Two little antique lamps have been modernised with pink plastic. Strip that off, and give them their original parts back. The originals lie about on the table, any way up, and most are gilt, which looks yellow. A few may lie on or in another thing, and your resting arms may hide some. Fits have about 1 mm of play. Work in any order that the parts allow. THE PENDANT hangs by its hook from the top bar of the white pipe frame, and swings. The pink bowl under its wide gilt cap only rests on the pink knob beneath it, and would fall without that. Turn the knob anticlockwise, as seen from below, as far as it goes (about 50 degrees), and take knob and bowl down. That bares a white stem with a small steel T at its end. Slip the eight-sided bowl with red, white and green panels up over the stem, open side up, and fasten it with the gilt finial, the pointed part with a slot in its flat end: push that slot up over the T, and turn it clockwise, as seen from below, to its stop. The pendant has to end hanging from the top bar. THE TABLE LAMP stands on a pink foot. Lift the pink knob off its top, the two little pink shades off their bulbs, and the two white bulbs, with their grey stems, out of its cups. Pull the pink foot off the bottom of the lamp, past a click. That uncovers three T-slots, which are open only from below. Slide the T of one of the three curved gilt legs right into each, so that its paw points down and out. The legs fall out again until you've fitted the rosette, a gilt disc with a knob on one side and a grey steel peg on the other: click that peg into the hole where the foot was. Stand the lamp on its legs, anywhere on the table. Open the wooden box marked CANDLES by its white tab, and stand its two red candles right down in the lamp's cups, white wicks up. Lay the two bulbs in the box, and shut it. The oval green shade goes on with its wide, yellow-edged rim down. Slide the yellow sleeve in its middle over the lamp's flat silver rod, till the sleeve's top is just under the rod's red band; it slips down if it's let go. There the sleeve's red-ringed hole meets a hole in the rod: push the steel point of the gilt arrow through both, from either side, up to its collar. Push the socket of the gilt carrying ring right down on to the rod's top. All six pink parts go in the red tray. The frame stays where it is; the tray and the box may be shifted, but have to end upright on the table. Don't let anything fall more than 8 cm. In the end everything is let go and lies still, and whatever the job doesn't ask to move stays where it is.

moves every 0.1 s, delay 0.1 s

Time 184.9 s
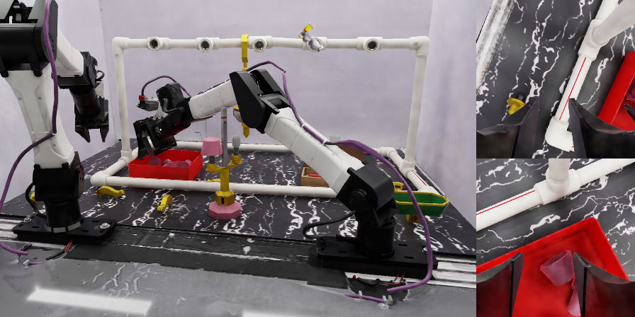C518 R428580511427548549556500583060 L395566505484570570597498524037

R512522512499507498500 L500502499
R510517509499505498500 L500502499
R506508505499503499500 L500502499
R501499501
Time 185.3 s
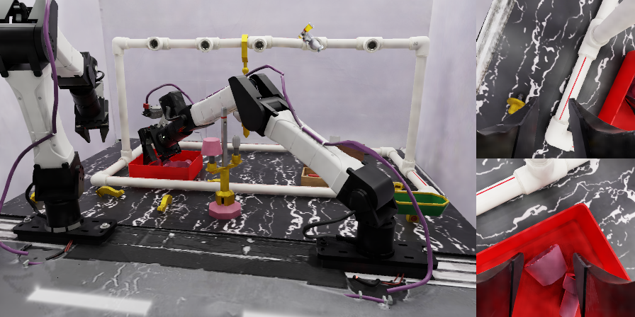C518 R431587514431550553561499579060 L395567505484570570597498524037

R498497498
R498497498
R498497498
R498497498
R498497498
R498497498
R498497498
R498497498
R498497498
R498497498
R498497498
R499497499
R499497500
R499497500
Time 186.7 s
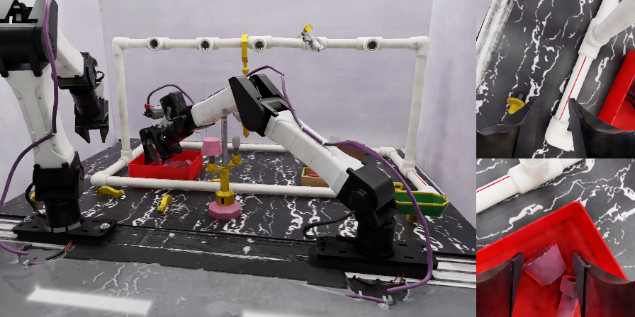C518 R432587515432550554562499579060 L395567504484570570597498524037

R499498500
R499497501
R499498501
R499498501
R499498501
R499498501
R499498501
R499498501
R501492499500500499500
R503486497498500498500
R504478496498500498500
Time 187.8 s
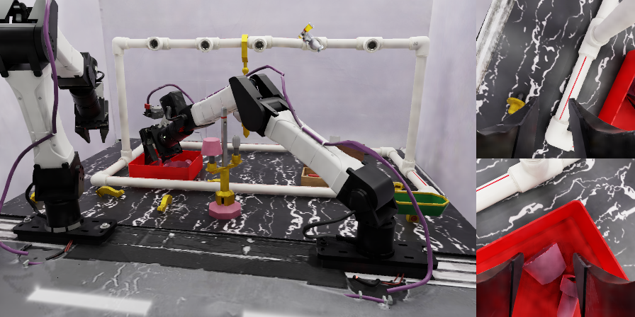C518 R432587515433551553562499579060 L395567504484570570597498524037

R504470496498500498500
R503463495498500499500
R502454494497500500500
R495442492495500507486
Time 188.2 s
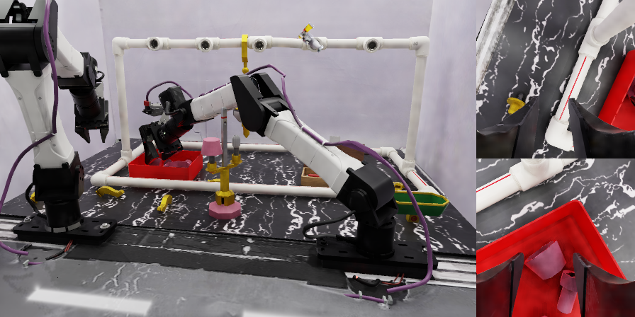C518 R433584514434554552562500579060 L395567504484570570597498524037

R490434488492499513486
R494445476481501517489
R499457464471503519500
R508468452462505520500
